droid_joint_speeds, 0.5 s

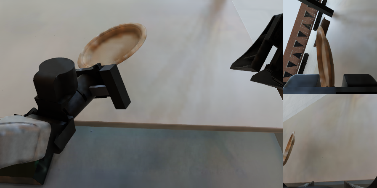R joints 0 78 70 -31 -17 25, 370 -180 229, 74 29 -60, -5 -87 -49, 60. L joints -13 93 37 42 8 67, 451 166 148, 91 -35 -23, -34 -31 -89, 8. Camera 61 36 533, 62 1 -78, 3 -100 1

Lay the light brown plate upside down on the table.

[0.00, 0.02, -0.03, 0.06, -0.04, 0.09, 0.16, -0.01, -0.02, 0.01, 0.00, 0.00, -0.03, 1.00]
